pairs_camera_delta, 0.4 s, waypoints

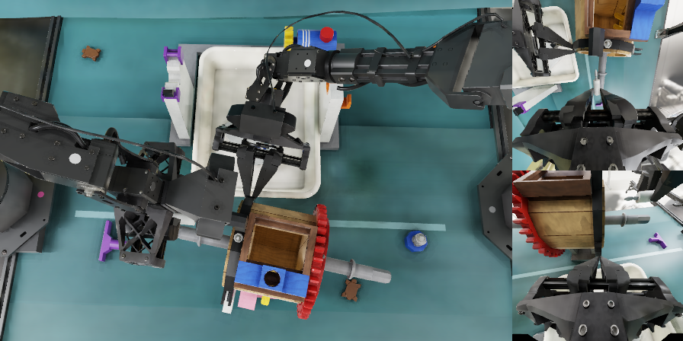R -8 38 734, -20 96 19, -98 -21 7, 0. L -110 65 626, 22 33 92, -13 94 -30, 13. Camera 785, -1 -30 -95

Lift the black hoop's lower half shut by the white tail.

R: position x=+0 y=+0 z=+0 rotation rx=+0.1 ry=+0.0 rz=+0.0 | L: position x=+2 y=+97 z=+8 rotation rx=+0.7 ry=+3.1 rz=+6.5 grip=-13
